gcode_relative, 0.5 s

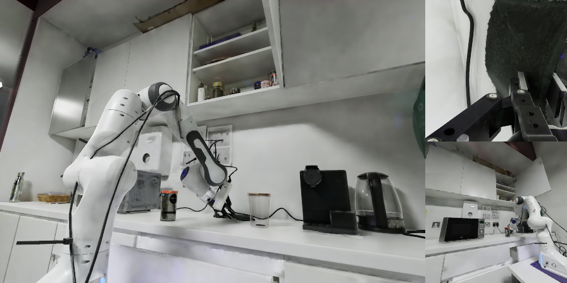R 644 -137 431, 77 -34 -54, -49 22 -84, 22. Camera -373 -580 529, 85 47 25, 48 -88 3

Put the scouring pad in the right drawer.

G91 G1 X1.1 Y-0.6 Z3.6 A0.2 B0.0 C-0.1 S0.0
